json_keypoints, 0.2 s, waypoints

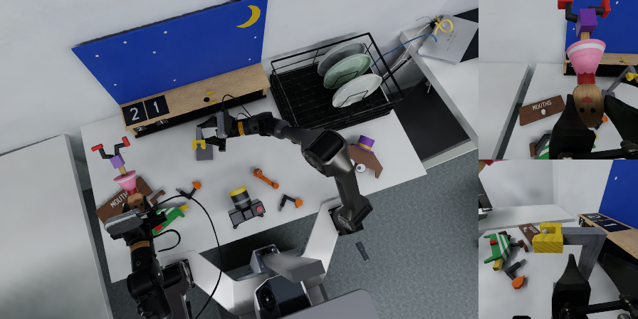R 411 83 133, 25 94 -25, 97 -25 2, 44. L 214 307 265, 89 4 -46, 5 -100 -1, 48. Camera 23 72 1080, 26 -8 -96, -32 -95 0
{"right": {"points": [381.5, -29.3, 163.6, 380.3, 91.0, 132.8, 441.9, 75.1, 134.2]}, "left": {"points": [107.8, 301.6, 320.2, 215.9, 273.1, 265.1, 212.9, 340.8, 265.8]}}

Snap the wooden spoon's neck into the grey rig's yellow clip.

{"right": {"points": [381.4, -26.3, 162.4, 380.3, 93.9, 131.2, 441.9, 77.8, 132.0]}, "left": {"points": [107.8, 301.4, 320.3, 215.1, 295.3, 265.6, 214.0, 318.7, 265.8]}}
